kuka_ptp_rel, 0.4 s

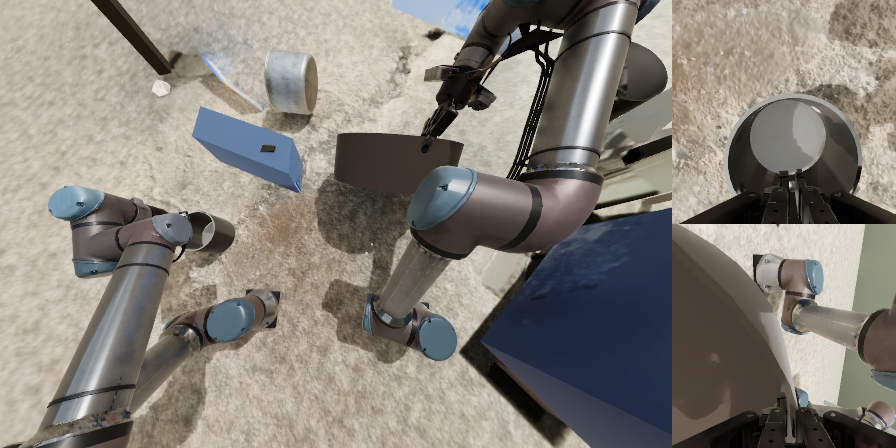R joints 77 -53 40 -16 -78 -98, 489 -221 396, -78 41 -47, -52 -2 85, 6. L joints 110 -109 130 -117 -89 -9, 287 551 182, 9 5 -99, -50 87 0, 8. Camera 152 -31 837, 25 5 -97, 6 -100 -4

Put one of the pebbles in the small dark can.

R: PTP_REL {A1 0.00, A2 0.03, A3 -0.13, A4 0.10, A5 0.00, A6 0.00}
R: GRIP(0.0)
L: PTP_REL {A1 0.22, A2 2.09, A3 2.52, A4 -4.62, A5 -0.02, A6 0.22}
L: GRIP(0.0)
